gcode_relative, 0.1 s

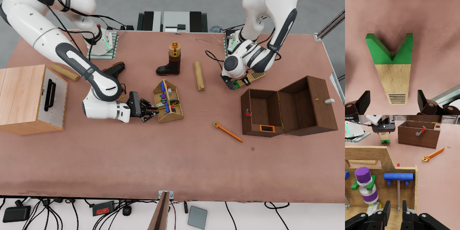R 539 -66 139, -20 82 -54, 97 24 0, 24. L 270 497 67, -28 56 -78, -89 -45 0, 78. Camera 836 32 936, -32 -1 -95, -2 100 0

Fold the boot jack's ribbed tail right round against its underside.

T1 G91 G1 X0.0 Y0.0 Z0.0 A0.0 B0.0 C0.0 S24.1
T2 G91 G1 X0.0 Y0.0 Z0.0 A0.0 B0.0 C0.0 S77.1
